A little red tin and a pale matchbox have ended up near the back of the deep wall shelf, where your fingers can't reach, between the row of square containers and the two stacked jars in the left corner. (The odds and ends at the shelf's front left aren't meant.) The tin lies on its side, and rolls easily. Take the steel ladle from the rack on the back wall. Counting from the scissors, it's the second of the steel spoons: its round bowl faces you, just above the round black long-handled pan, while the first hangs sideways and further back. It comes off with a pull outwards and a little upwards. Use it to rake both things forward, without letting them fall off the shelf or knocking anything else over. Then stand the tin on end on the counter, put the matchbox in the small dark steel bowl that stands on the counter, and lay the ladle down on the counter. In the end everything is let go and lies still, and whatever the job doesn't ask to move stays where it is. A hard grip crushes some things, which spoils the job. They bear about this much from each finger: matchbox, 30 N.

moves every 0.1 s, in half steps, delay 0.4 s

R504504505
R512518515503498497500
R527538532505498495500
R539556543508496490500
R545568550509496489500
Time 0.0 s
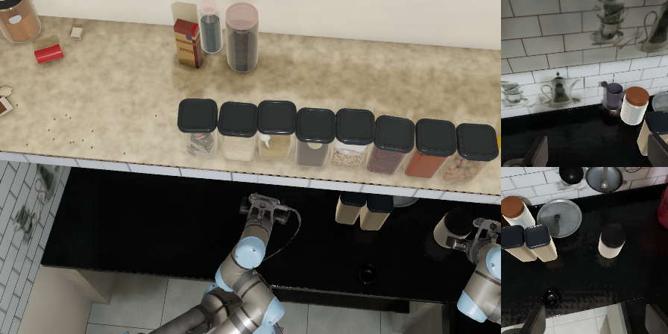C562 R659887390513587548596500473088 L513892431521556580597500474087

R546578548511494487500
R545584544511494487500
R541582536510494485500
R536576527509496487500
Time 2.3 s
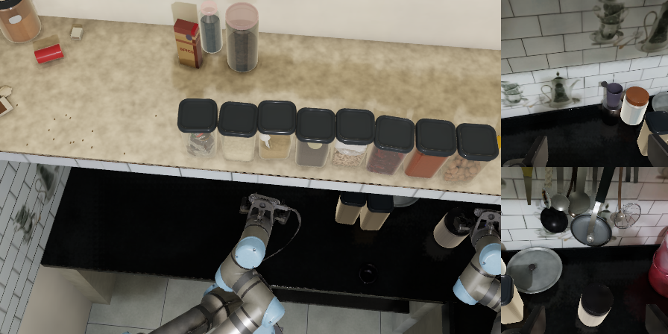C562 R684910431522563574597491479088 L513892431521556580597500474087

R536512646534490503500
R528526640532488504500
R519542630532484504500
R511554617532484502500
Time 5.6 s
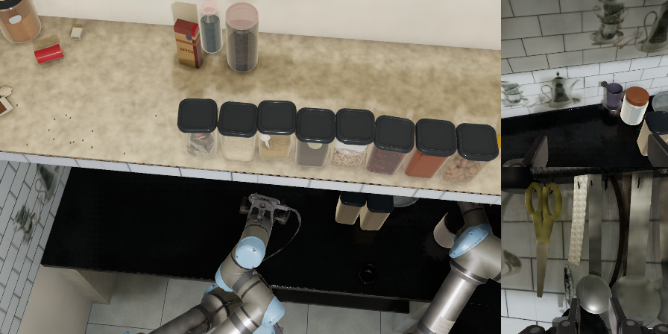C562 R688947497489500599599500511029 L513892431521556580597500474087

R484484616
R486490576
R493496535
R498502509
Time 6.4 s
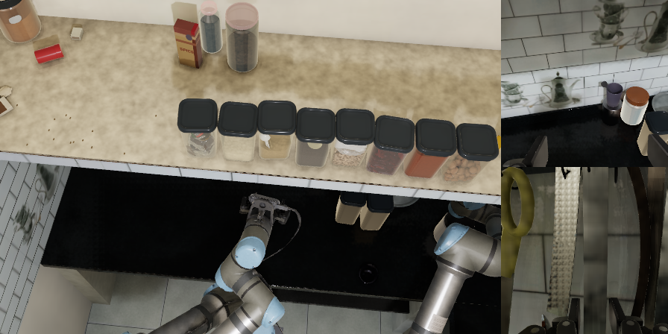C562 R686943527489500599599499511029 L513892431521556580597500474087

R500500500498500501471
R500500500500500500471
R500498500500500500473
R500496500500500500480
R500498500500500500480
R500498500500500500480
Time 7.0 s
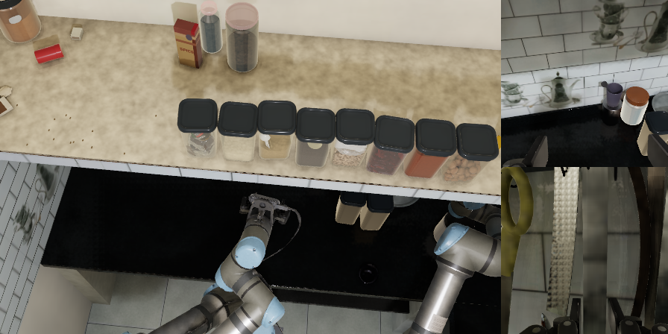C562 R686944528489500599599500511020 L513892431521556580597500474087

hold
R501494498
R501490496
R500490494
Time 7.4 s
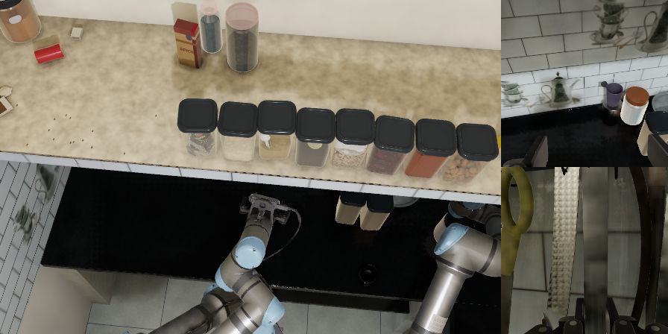C562 R686944528489501599599500511020 L513892431521556580597500474087

R500490494
R502490493
R502492493
R503496495
hold
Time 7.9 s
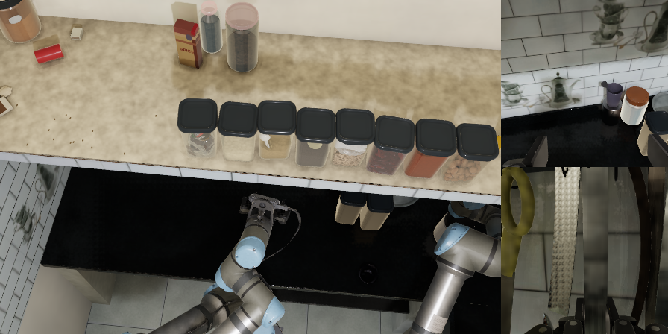C562 R686943527489501599599500511020 L513892431521556580597500474087

hold
hold
hold
R504502478
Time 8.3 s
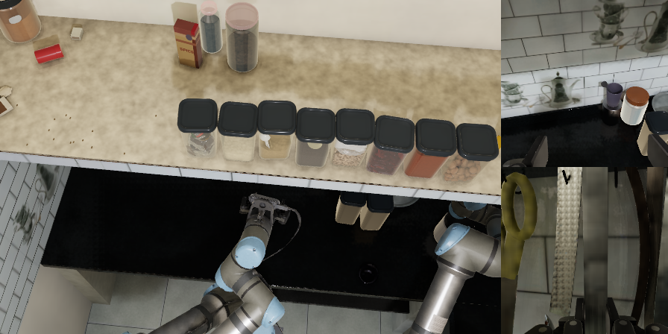C562 R686942526489500599599500511020 L513892431521556580597500474087

R509508435
R509508419
R506504446
R500500485
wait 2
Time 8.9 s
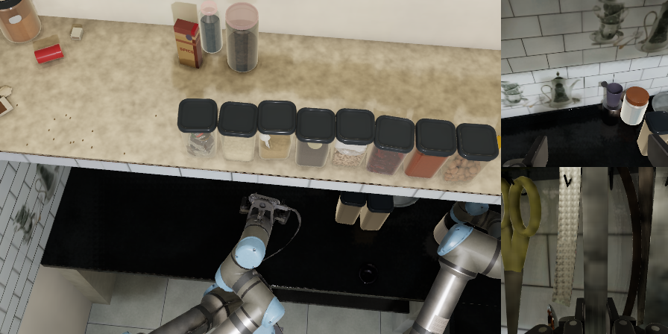C562 R687943516489500599599500511020 L513892431521556580597500474087

hold
R481502499501498498490
R428506493504496493490
R349512479506494484490
R273514458510492476490
R221510427515488471490
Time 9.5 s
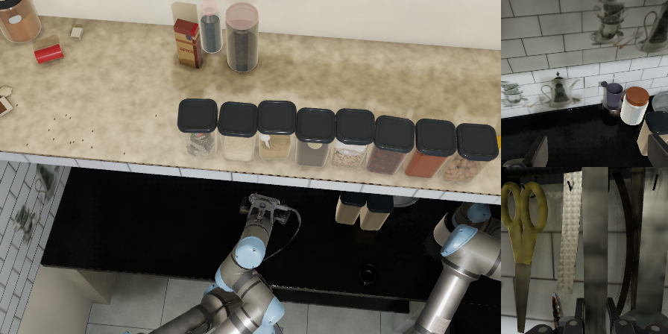C562 R685943515488500599599499512020 L513892431521556580597500474087

R189508388518486468490
R299504416511490478490
R297500387513492478490
R279496345518490474490
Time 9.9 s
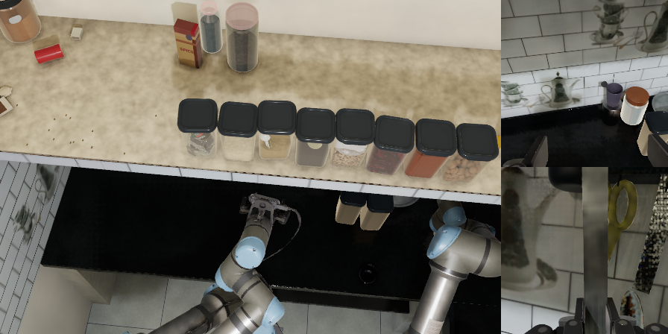C562 R643946505482495598597483517020 L513892431521556580597500474087

R304496361515490479490
R336490348516492481490
R335484315518492481490
R356488336516492481490
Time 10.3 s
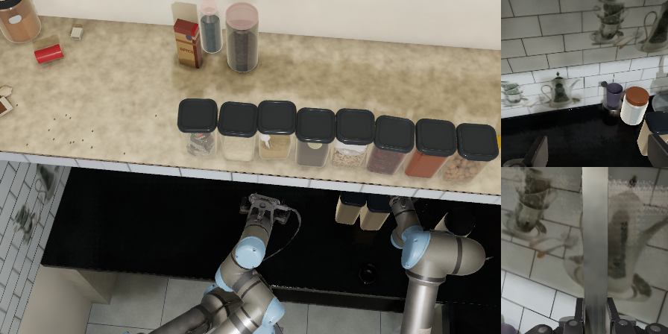C562 R606946485475490596592468521020 L513892431521556580597500474087

R393484345513492486490
R409480332515494486490
R396476292517492485490
R436480343513494488490
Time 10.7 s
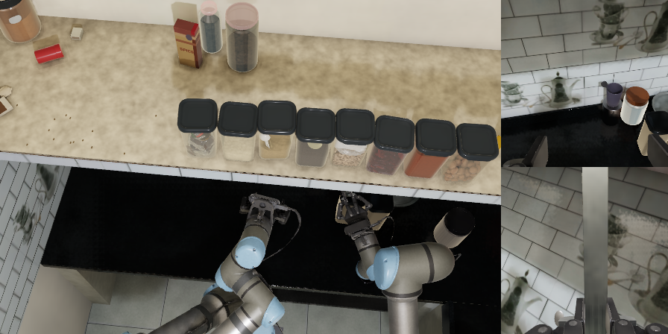C562 R575943453468483593586454521020 L513892431521556580597500474087

R465488402507496494490
R486494458
R497498490
hold
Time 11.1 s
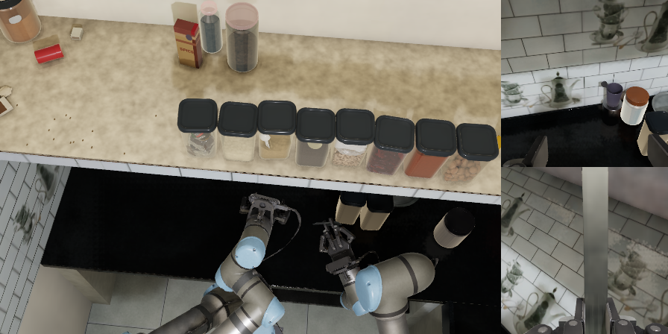C562 R561940424463478590581445520020 L513892431521556580597500474087

hold
hold
L511504495499506502500
L538512479494520510500
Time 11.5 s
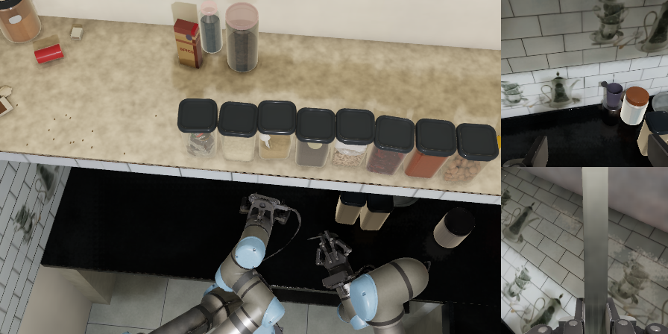C562 R559939418462477590581444520020 L513892431521556580597500474087

L575524455491540519500
L599532429489558528500
L606540409488570532500
L596544395489574536500
L578544392492574538500
L556540402495568535500
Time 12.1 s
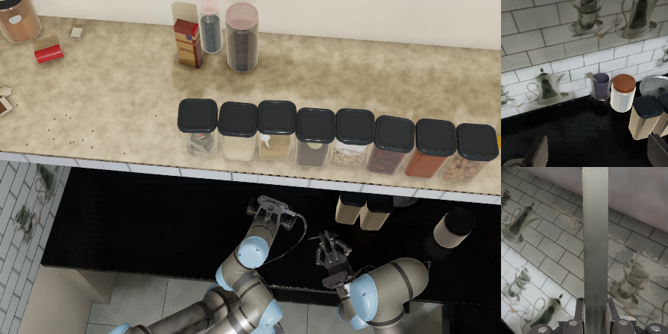C562 R559939418462477590581444520020 L526897422533564569585511449087

L535532422497554526500
L518520452498534515500
L509508479500516506500
L503500495
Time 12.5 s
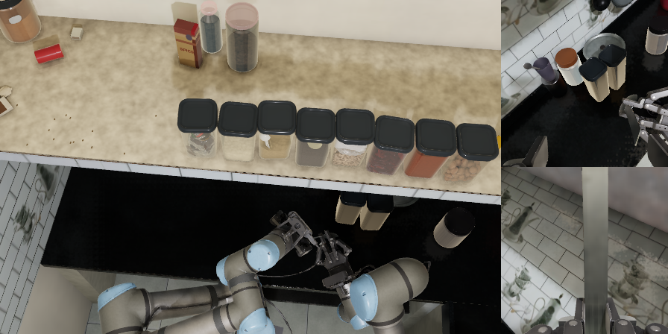C562 R559939418462477590581444520020 L539904405543575550554522419087

hold
hold
hold
hold
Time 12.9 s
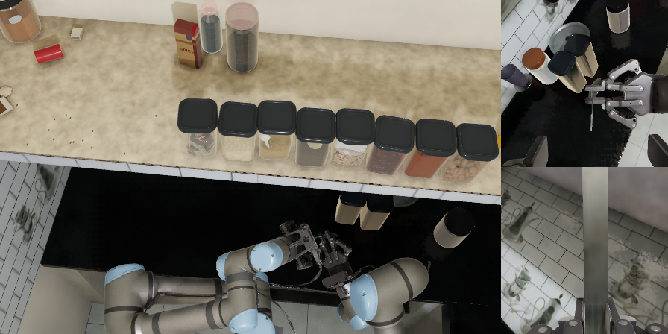C562 R559939418462477590581444520020 L542907399545579542539525412087

L502504501
L511514503498502501500
L524528510497504503500
L531540521495504504500
L527546530497504503500
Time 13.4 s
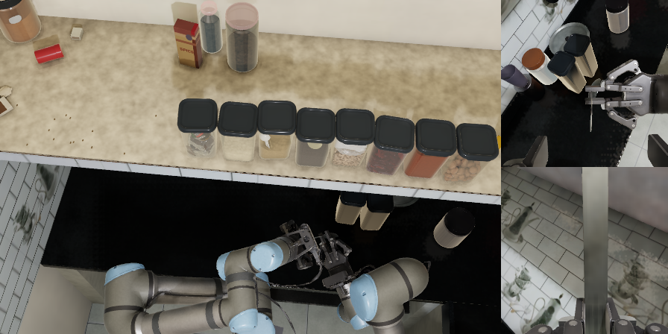C562 R559939418462477590581444520020 L542907399545579542539525412087

L519542532498504501500
L511530524
L505514511
L501506502
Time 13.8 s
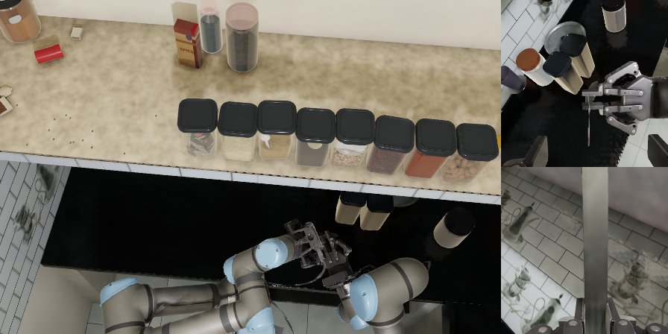C562 R559939418462477590581444520020 L546912402545580539537523410087

hold
hold
hold
L500502500500502500460
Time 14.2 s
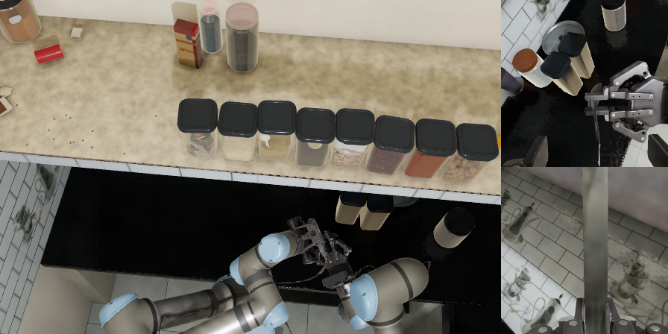C562 R559939418462477590581444520020 L548916405546580539536523410087

L500502500500500500460
L500502500500500500460
L500502500500500500460
L500500500500502500460
L500498500500500500460
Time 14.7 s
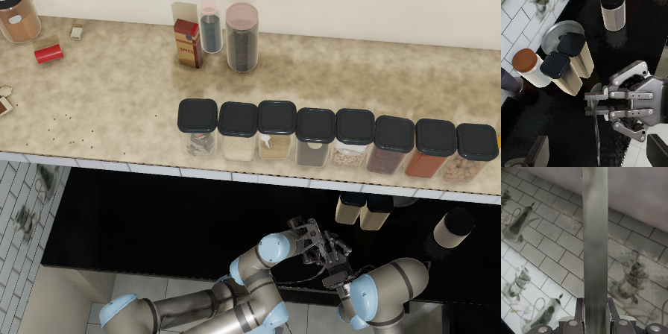C562 R559939418462477590581444520020 L548916405546580539536523409070

L500500500500500500470
L500498500500500500485
hold
hold
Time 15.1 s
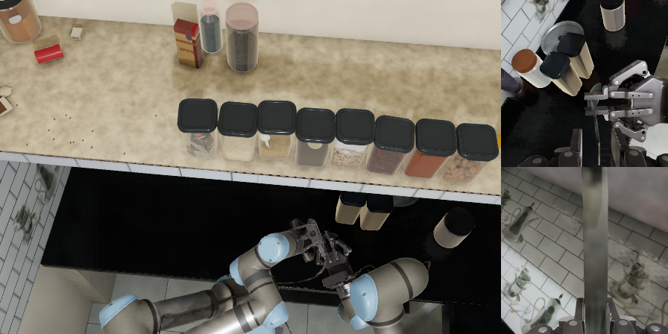C562 R559939418462477590581444520020 L548916405546580538536523409009

hold
hold
R501500502500500500530
R501500502500500500530
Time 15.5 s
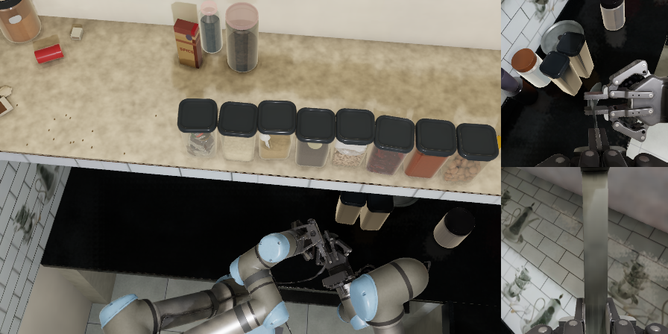C562 R559939418462477590581444520020 L548916405546580538535523409002

R500500500500500500530
R500500500500500500520
R500500500500500500508
hold
hold
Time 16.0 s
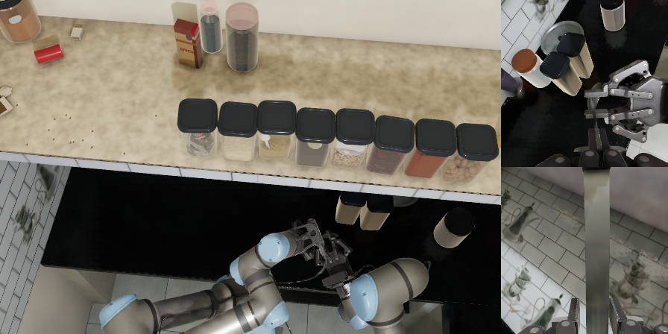C562 R559939418462477590581444520046 L548916405546580538535523409002

R509506481
R526520437
R543528399
R539524406
R520510451
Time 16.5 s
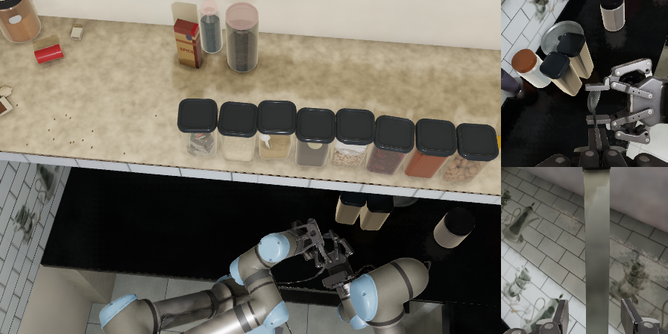C562 R559939418462477590581444520050 L548916405546580538535523409002

R505504486
hold
hold
hold
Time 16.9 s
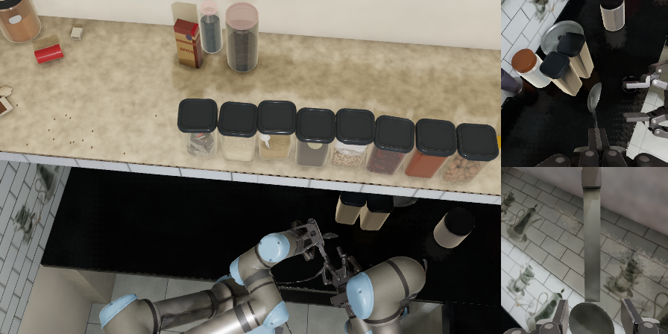C562 R566943403462477590581444520050 L548916405546580538535523409002

R511502509500504500500
R544502533500512500500
R595500567500524500500
R648500594500536500500
R692500603500544500500
R727500602500552500500
R750500589500554500500
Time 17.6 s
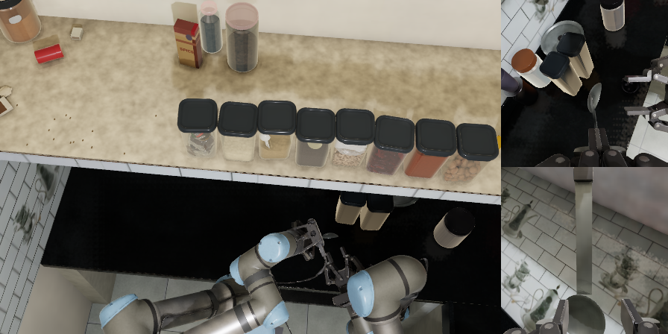C562 R577943411471477593582444512050 L548916405546580538535523409002

R761500568500556500500
R760500543500554500500
R742500519500550500500
R708500503500544500500
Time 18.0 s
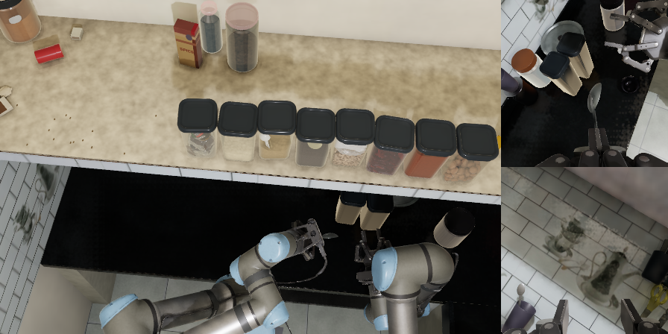C562 R619943428502477597582444485050 L548916405546580538535523409002

R660500494500534500500
R599500492500520500500
R544500494500508500500
R510500497
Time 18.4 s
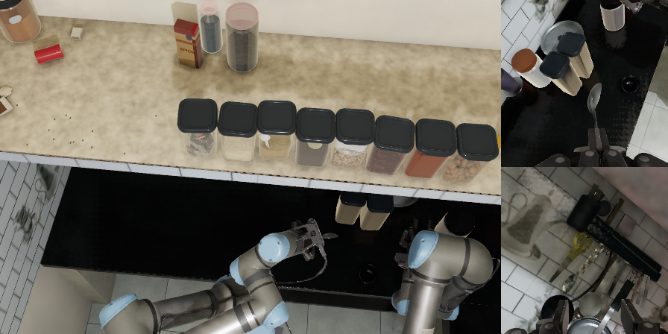C562 R658943432529477593574444463050 L548916405546580538535523409002

hold
hold
hold
L506492500502502499498
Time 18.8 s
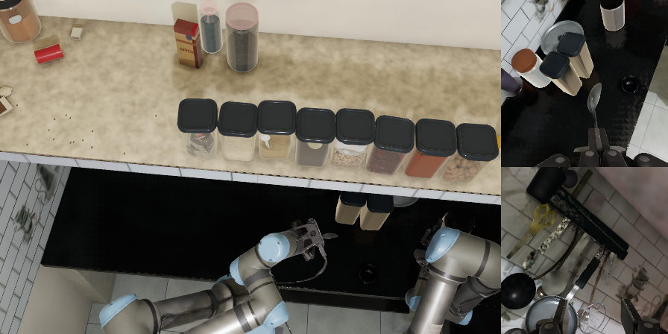C562 R670943431537477590570444456050 L548916405546580538535523409002

L523466500506508500498
L548428499513518503498
L573388495521528502498
L593356485528534503498
L611328472532540502498
L623306456535546501498
L631290439539550498498
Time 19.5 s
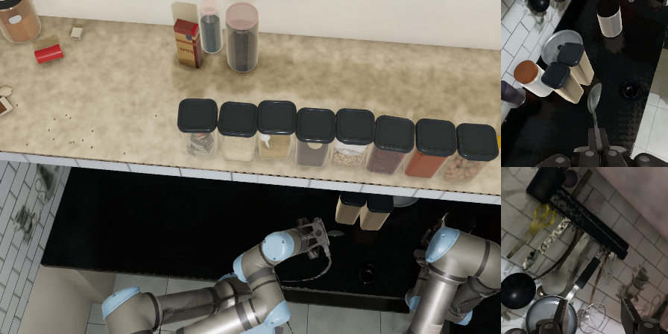C562 R670943431538477590571444456050 L557902404550577540523532408002

L630280421540550495498
L623276404540550493498
L613278390539550491498
L600284381538548488498
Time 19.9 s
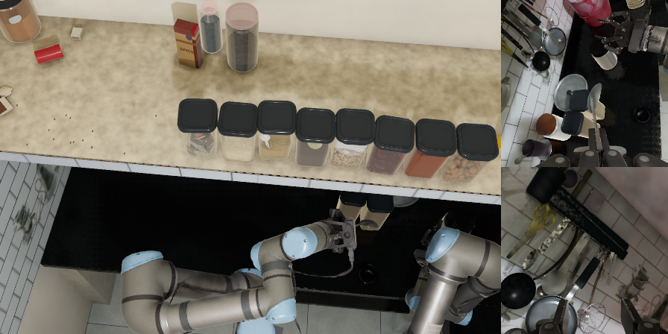C562 R670943431538477590571444456050 L580866395562567540497553415002

L583296378534544487498
L564314379529540486498
L548334387525536485498
L535360399523530485498
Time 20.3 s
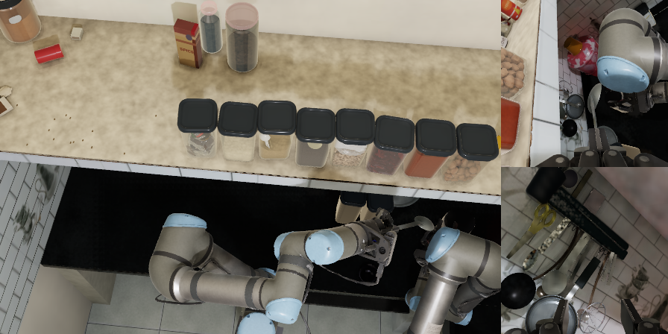C562 R670943431538477590571444456050 L601825375578554533477573435002

L523388417518524489498
L514418438512518492498
L506450463507512494498
L502478485503504497498
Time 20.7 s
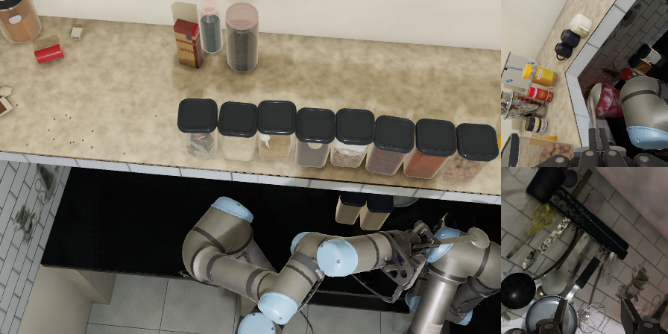C562 R670943431538477590571444456050 L609798357588542523472583452002

L499494498
L499498502
L499498502
hold
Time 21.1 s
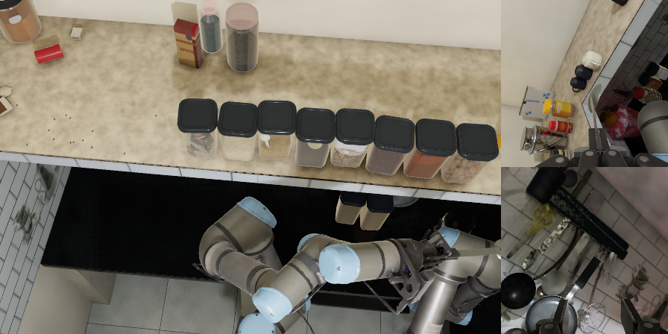C562 R670943431538477590571444456050 L611787348591538518472587459002

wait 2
L497490513502498499498
L488466549512490497498
L473432599524480496498
L449400649538468494498
L422374685546458496498
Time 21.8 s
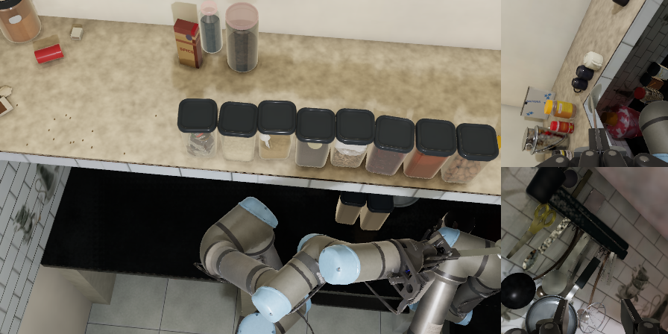C562 R670943431538477590571444456050 L611786348591538518472587459002

L387354709555448497498
L351340721561440502498
L314336716564436505498
L374398632539458506498
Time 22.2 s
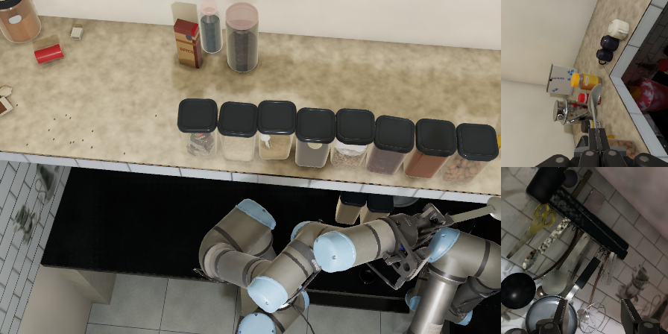C562 R670943431538477590571444456050 L602770373586528541481595474002

L358402618538458508498
L323394617543448513498
L343408601538454510498
L344420576535456513498
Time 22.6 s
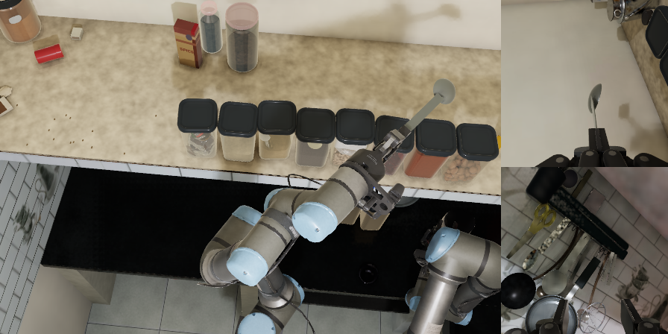C562 R670943431538477590571444456050 L573742410564508577483599504002

L327420566533452516498
L275402572541440520498
L312426541533448516498
L360448519525462514498
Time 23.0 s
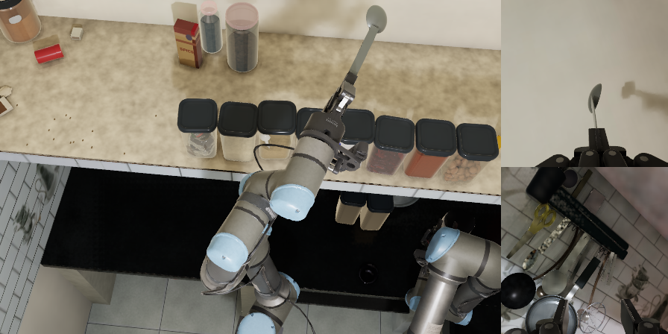C562 R670943431538477590571444456050 L548727426542493591474595519002

L413470507515476508498
L459488503505490503498
L493496498
hold
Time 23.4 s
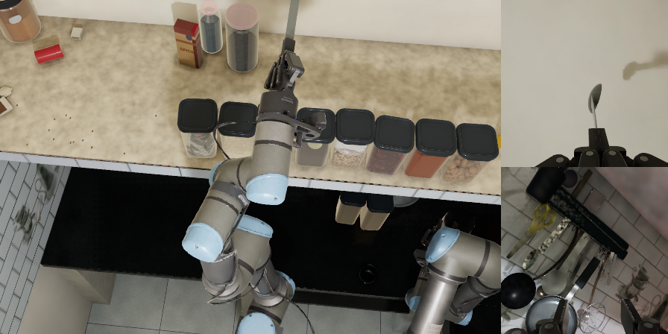C562 R670943431538477590571444456050 L509711437510474596454584528002

hold
hold
L450500516500498494498
L312510564498490471498
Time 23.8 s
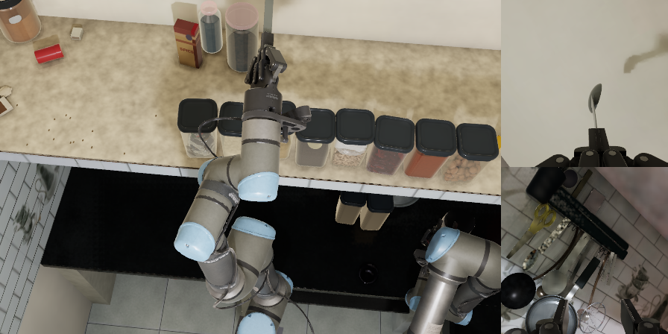C562 R670943431538477590571444456050 L506710437507472596453584528002

L129552630495478443498
L203552606494482456498
L140624638489476445498
L281588587493486467498
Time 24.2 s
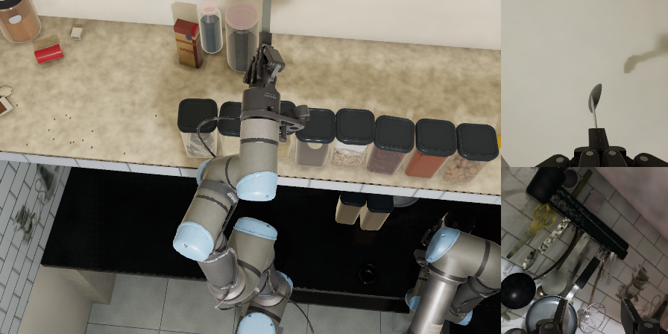C562 R670943431538477590571444456050 L486712444500472596461589526002

L119710660480472441498
L277640596487482466498
L337612571489488474498
L303682591483482467498
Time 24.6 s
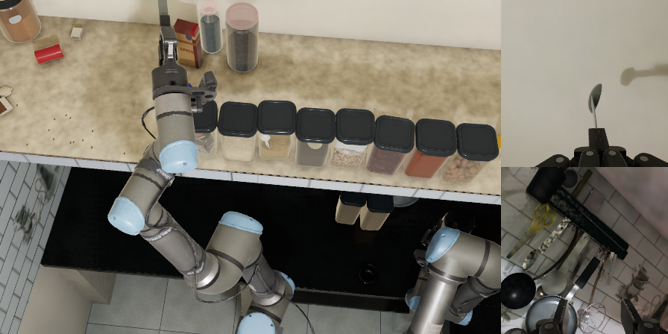C562 R670943431538477590571444456050 L428730466480481596487598517002

L320674584481484470498
L364636564485488477498
L361678567481486474498
L368672565483488476498
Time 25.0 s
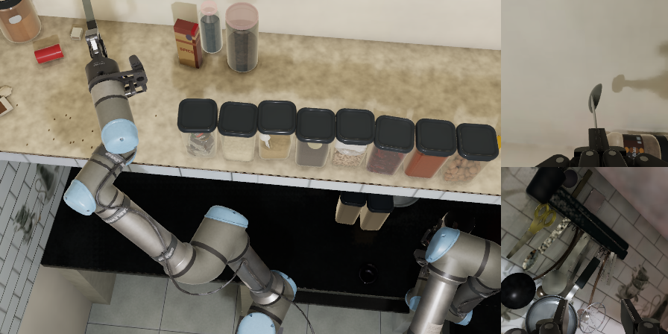C562 R670943431538477590571444456050 L390758483467496594507600507002

L329760586472482466498
L400678550480488479498
L420646541483490484498
L482536509
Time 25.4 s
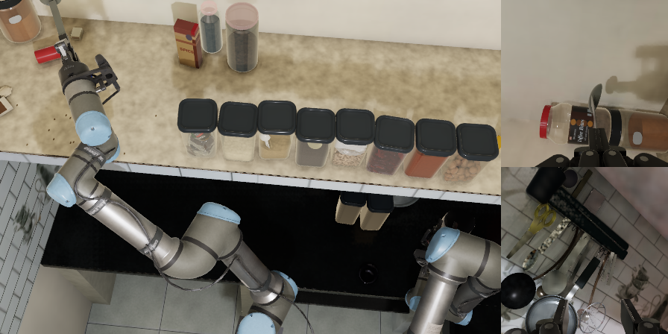C562 R670943431538477590571444456050 L363791496459513590524597496002

hold
hold
hold
hold
